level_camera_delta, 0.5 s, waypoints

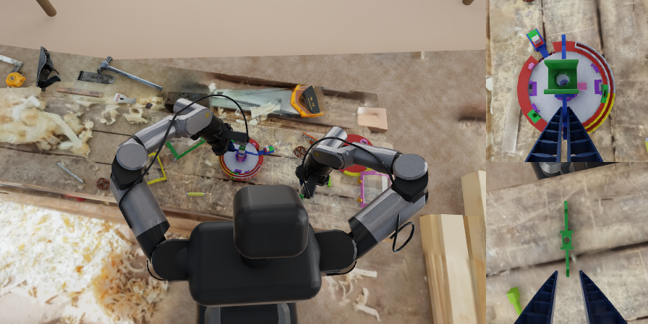R 257 1211 291, -8 97 -25, -95 0 32, 28. L -33 1156 420, 45 89 -10, -21 -1 -98, 5. Camera 1271, 1 95 30, 100 -1 0

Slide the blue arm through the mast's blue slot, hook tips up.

R500500500500500500499 L497500494501485501495
